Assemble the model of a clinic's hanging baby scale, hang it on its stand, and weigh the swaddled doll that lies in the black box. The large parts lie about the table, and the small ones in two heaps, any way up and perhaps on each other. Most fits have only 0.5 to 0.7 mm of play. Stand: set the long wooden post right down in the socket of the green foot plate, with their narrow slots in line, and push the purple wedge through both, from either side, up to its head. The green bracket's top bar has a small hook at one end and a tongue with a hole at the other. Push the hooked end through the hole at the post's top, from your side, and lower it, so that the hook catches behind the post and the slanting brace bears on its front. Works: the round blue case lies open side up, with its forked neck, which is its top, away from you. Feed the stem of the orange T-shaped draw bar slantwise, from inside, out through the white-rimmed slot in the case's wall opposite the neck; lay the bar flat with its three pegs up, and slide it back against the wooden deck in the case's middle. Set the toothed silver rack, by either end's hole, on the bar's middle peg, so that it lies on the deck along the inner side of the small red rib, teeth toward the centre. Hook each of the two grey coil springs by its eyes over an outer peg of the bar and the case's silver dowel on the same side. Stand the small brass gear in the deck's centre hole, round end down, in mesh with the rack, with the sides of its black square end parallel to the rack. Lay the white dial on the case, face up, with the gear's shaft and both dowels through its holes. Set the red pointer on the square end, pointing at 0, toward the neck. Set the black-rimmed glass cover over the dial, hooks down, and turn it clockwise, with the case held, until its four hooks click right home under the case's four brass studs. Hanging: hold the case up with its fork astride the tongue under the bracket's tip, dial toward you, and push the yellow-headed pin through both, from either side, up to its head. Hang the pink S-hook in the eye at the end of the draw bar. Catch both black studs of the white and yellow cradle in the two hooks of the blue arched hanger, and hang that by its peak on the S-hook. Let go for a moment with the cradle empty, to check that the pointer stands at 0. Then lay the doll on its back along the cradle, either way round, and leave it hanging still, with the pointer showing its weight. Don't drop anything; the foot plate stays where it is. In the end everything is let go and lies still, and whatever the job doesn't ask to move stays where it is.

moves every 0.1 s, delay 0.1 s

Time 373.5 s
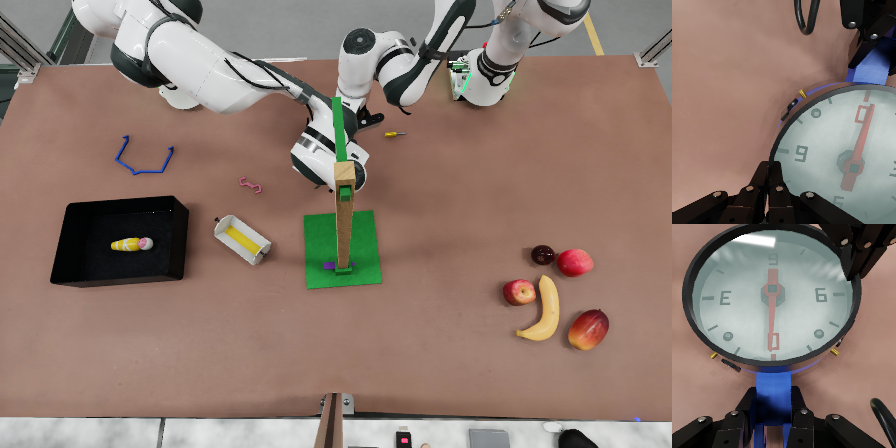C570 R494729375490587549598500520031e406616394 L506721406497600503407498464005e590573432

L503501488501518499496
L503501487502519499496
L503501487502519499496
L503501487502519499496
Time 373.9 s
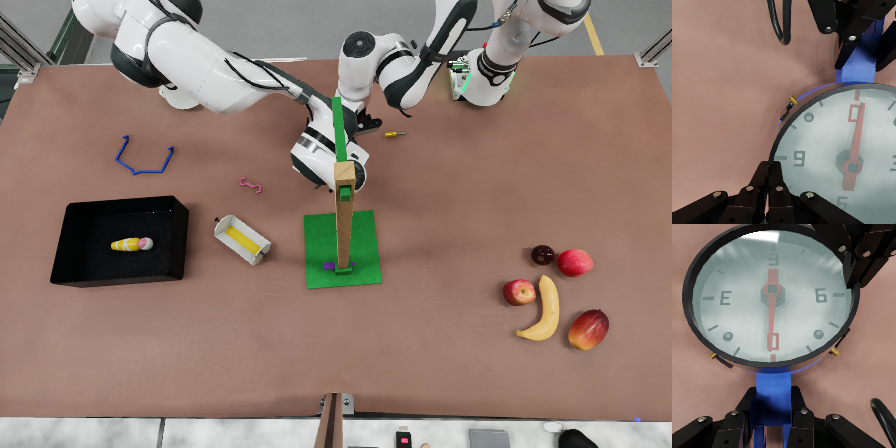C570 R493729374490587549598500520031e406616394 L507721404498600504403499477005e590574431

L502501489501517499496
L501501492501513499496
L501501495501509499496
L501501496501508499496
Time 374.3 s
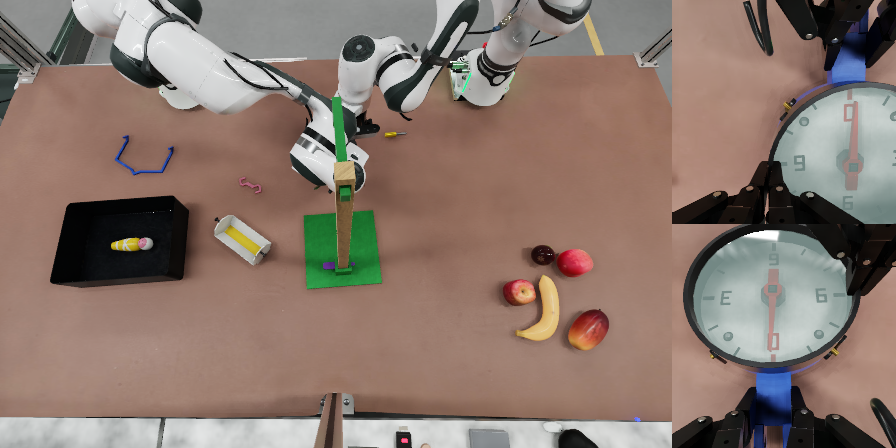C570 R493729374490587549598500520031e406616394 L507721401499600504401499487005e590574429

R501500502 L501501496501507500496
R501500502 L501501496501507500496
R501500502 L501501496501507500496
R501500502 L501501496501507500496
R501500502 L501501496501507500496
R501500502 L501501496501507500496
R501500502500500500516 L501501496501507500516
R501500502500500500516 L501501496501506500516
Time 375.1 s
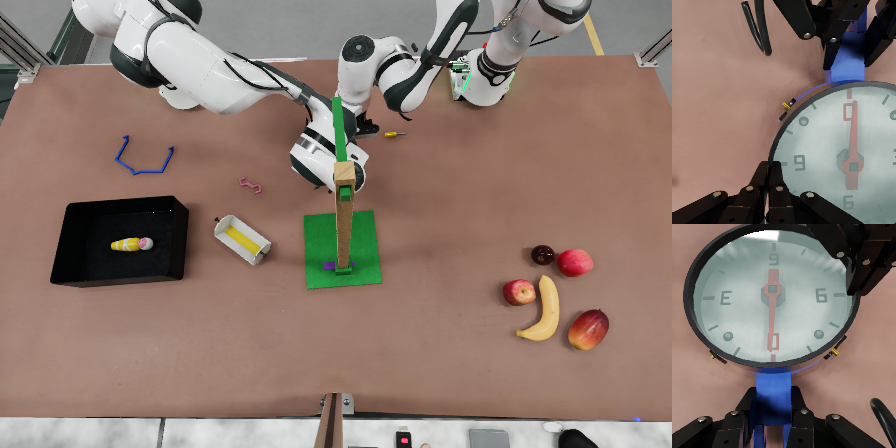C570 R493729374490587549598500520031e406616394 L507721401499600504401499488005e590574429

R501500502500500500516 L501501496501506500516
R500500501500500500509 L500500497501505500500
L499498497501504500500
L499498497501503500500
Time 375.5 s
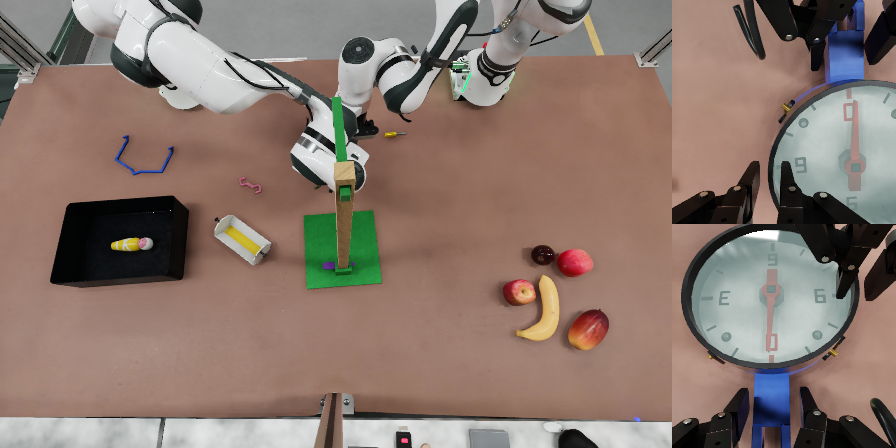C570 R494729374491587548598500520046e406616394 L507722401499600504400499491021e590575429

L500498498
L500498498
L501498498
L501498498
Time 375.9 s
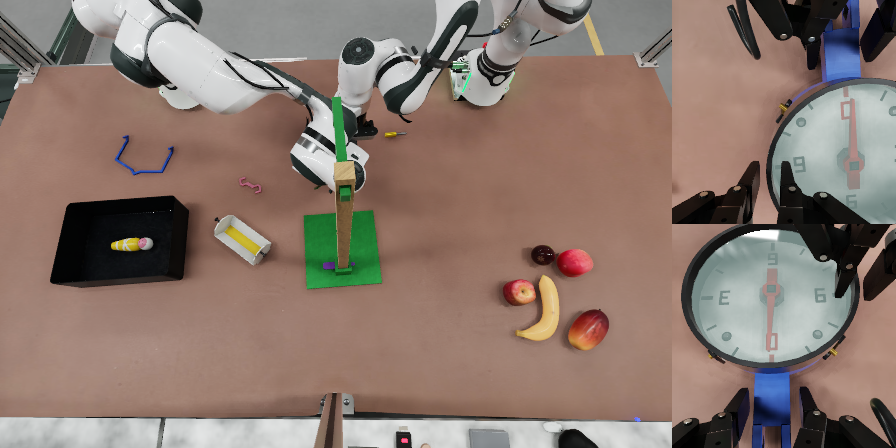C570 R494729374491587548598500520046e406616394 L507722401499600505400499493021e590575428

L501498498
R500499501 L500498498
L500498498
R500496499 L500498498
R500493497 L500497498
R495486494 L500493498
R491479491 L500489498
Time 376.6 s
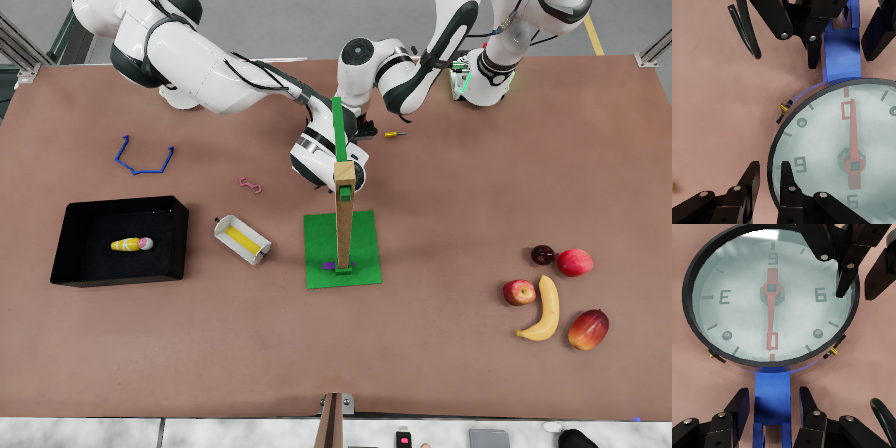C570 R494729374491587548598500520046e406616394 L507722401499600505400500494021e590575428

R476469490 L501480499500497499500
R461461490 L504473501501495497500
R441453493 L509468506500488493500
R424447496500499500500 L514464509500481490500
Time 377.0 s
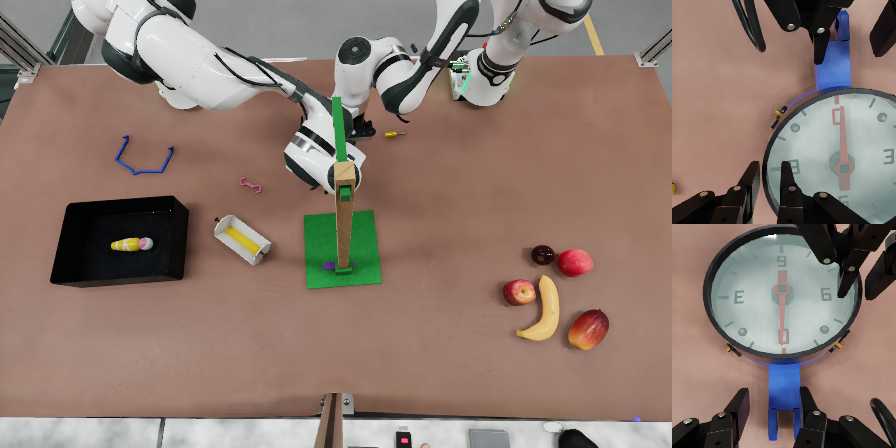C570 R490723370491587548598499518046e402611394 L506719399501600505400501493021e590574428

R415441498497499500500 L519466514498471485500
R412437500494498500500 L522469517496465481500
R417432498490499499500 L524475521493461478500
R422429495487499498500 L524479522490460476500
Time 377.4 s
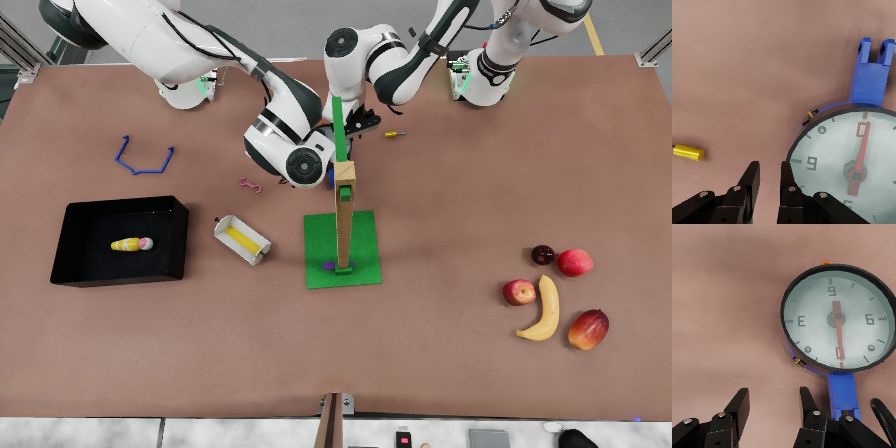C570 R471707368492588547598499519046e389593399 L511711400515599507407517468021e591573430

R422430491485499498500 L525484521487460476500
R421431488483499498500 L525490521485461475500
R418435486483500497500 L524498520483461475500
R416438485482500497500 L523504520481462475500
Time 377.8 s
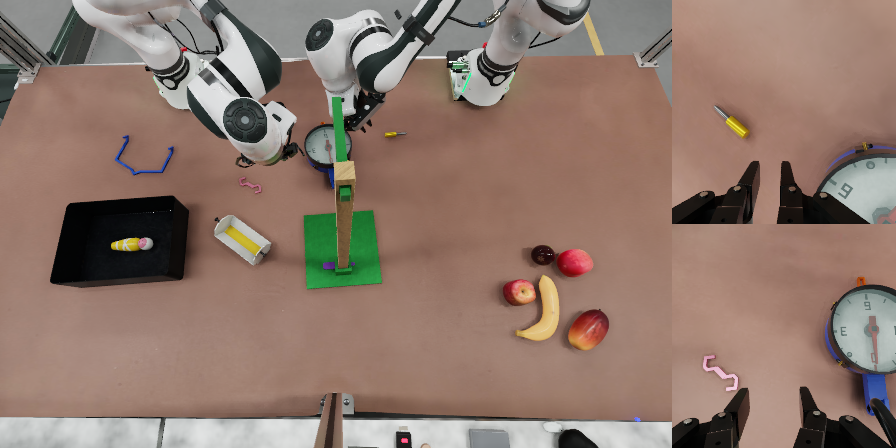C570 R451686365494593536598499520046e377574418 L520706405536593508434532432021e588574432

R413442484482500497500 L522512519478464475500
R412443482481500497500 L521518518476465474500
R416448483481500497500 L519527517475468475500
R422452484481500496500 L517534516474470475500
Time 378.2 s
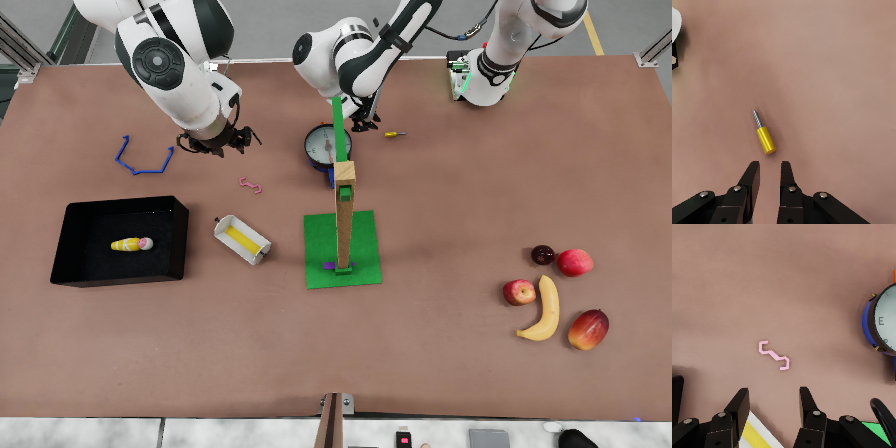C570 R427670360495598521598501519046e371564443 L528710409556582509472529408021e580580431

R439463489483499495500e448496551 L515537513477476479500e449536523
R448472490484498497500e448499540 L513536510479481482500e448535545
R463484493488497499500 L508525510485487488500
R476493496491497500500 L503513513488492492500
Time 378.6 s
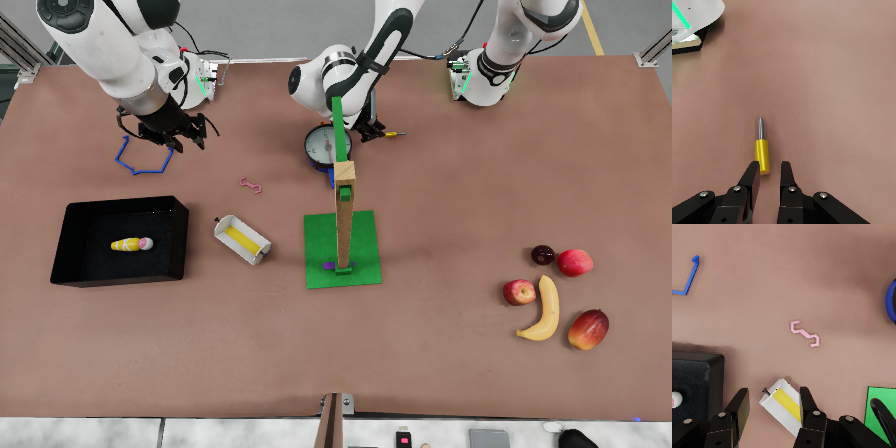C570 R409659356501600506599498517046e360562458 L534723410571570509499513401021e567590433

R486497496494497501500 L497501514493495497500
R490498494495497502500e489501503 L497495513496495499500
R490497493496497503500e491501500 L497491512498495500500
R491495492497498503500 L498491512498495501500
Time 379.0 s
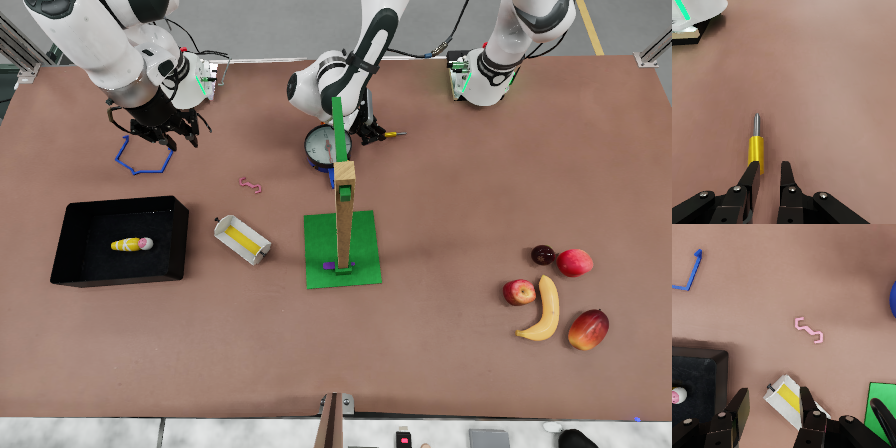C570 R407659357502600503598497518046e356562461 L535727410574567505501506400021e561595440

R491494492497498502500 L497492513498495501500
R491494492497499502500 L497492514499496501500
R492494493497499502500 L498492512499497501500
R495494496 L499492509
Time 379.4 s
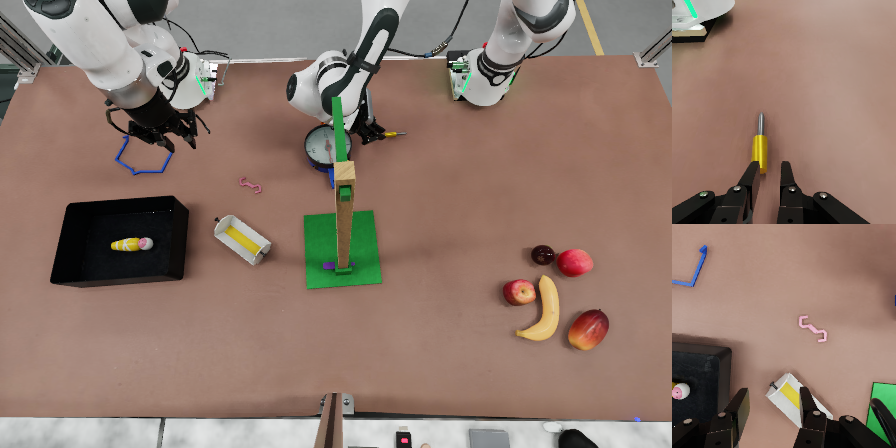C570 R405659356501600502598499520046e354563461 L534726411574567507505506400021e561594440

R498496498 L500494506
R500497499 L502495503
L504498501
L505500500
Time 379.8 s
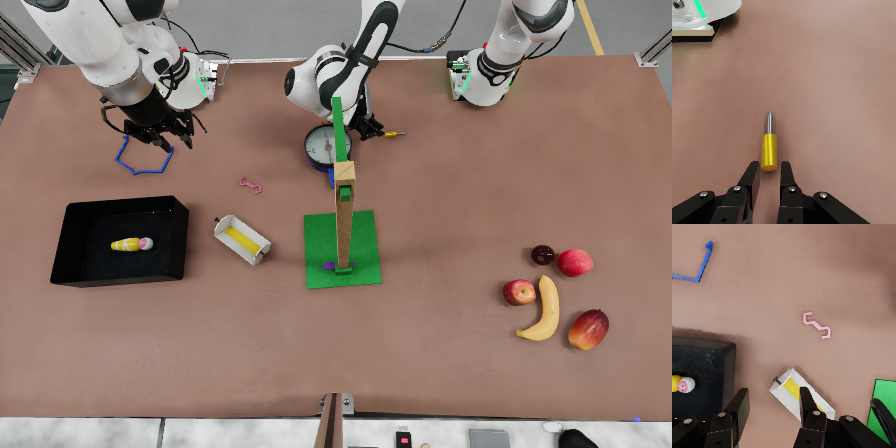C570 R404658355500600500598500521046e353563461 L533724413573568507505505400021e561594442

L504501500
L502502500
L500502500
L499502499
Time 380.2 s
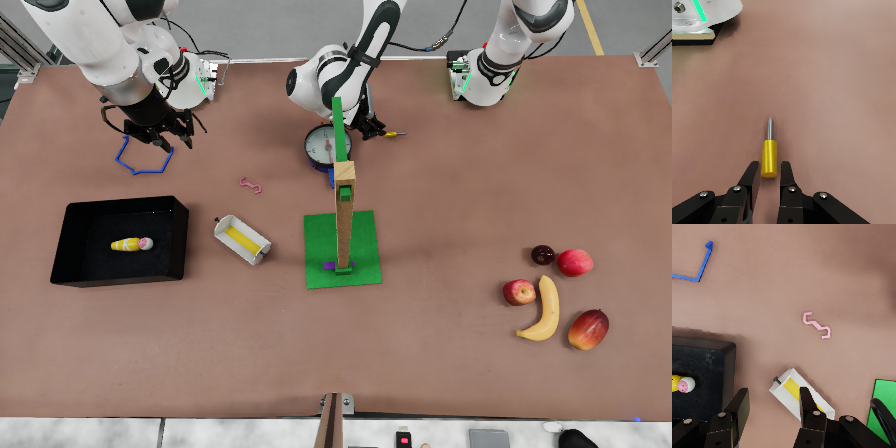C570 R404658355500600500598500521046e353563462 L535724413574567508506505400021e561593442

L498502499
L498502499
L499501499
L499501500
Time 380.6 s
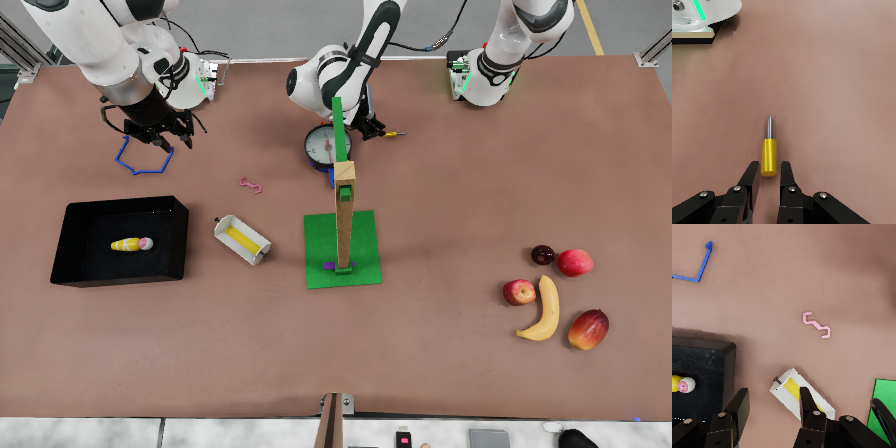C570 R404658355500600500598500520046e353563462 L535724413573567507506505400021e561593442

hold
hold
L503503501500500499510
L507506503499499499510
L514512504498499499509e496502514
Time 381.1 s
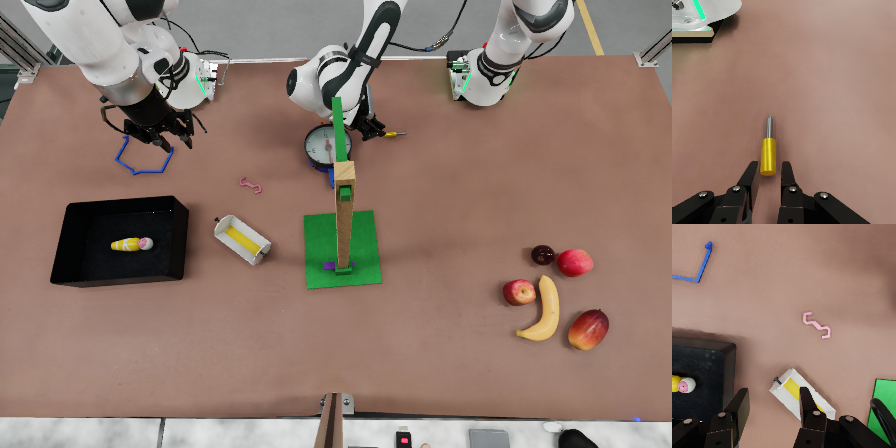C570 R404658355500600500598500520046e353563462 L535725413573568508506505400026e561593442

L519518505497498499500
L520518504497499499500
L518517503
L513512502e492506525
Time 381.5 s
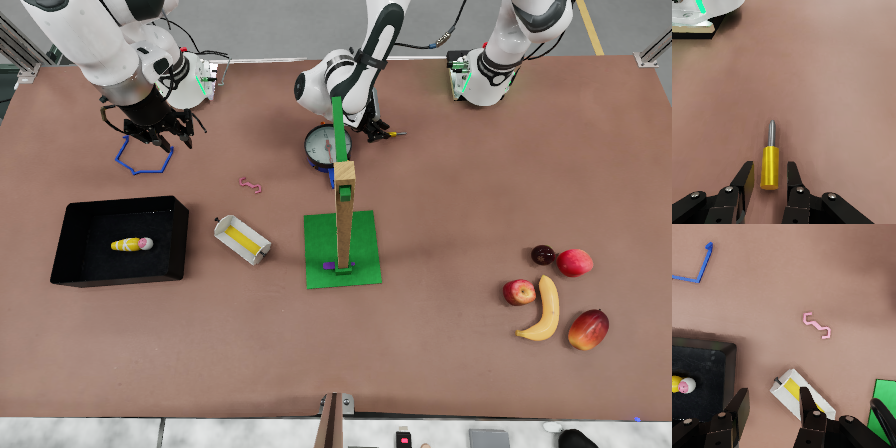C570 R404658355500600500598500520046e354563461 L540729415573568509508504400030e561593444

L508508500e490508528
L504505498
L501505497498503498500
L499506497499503498500
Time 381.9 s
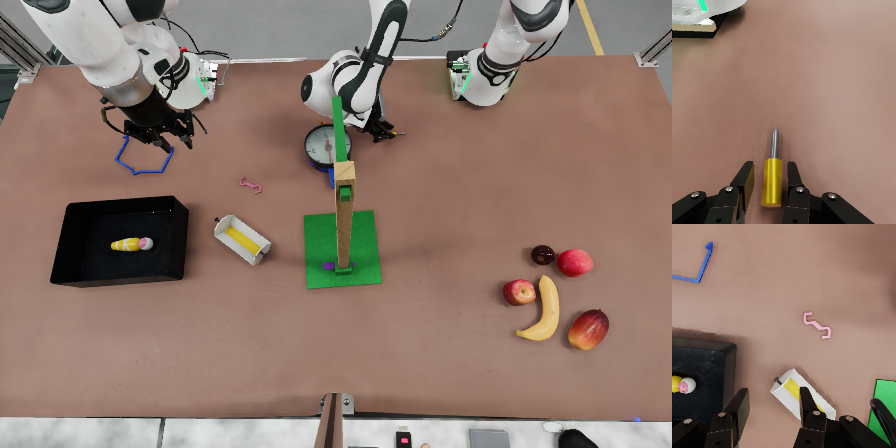C570 R404658355500600500598500520046e354563461 L543730416573568510510503401030e561592449

L499507495500503498500e490512515
L499507494e490511514
L498506494499503499500
L497505496499503499500
